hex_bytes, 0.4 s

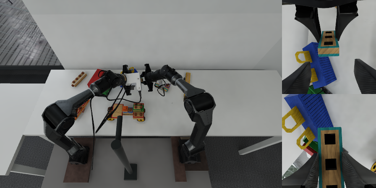R 5 728 578, -60 72 35, 15 53 -83, 30. L -51 682 533, 35 76 55, 14 54 -83, 56. Camera 889, 0 84 54, 100 0 0

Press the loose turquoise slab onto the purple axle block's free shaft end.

7FD7FA7FC800800800FFF800800800800800800643
